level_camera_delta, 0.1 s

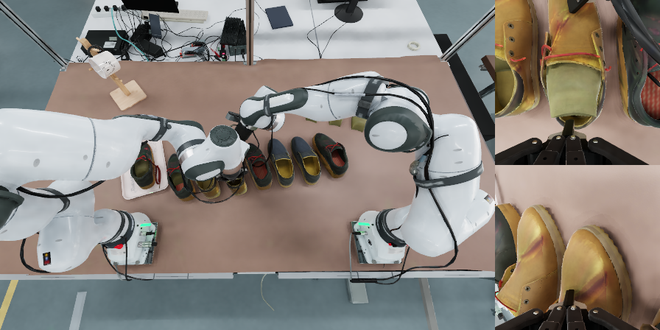R -103 859 386, -54 72 -44, 72 66 19, 0. L -70 789 232, 0 100 -3, 97 1 24, 0. Camera 931, -1 94 35, 100 1 0

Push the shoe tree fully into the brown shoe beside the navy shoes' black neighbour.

R498513500499501501500 L499522511504500500501
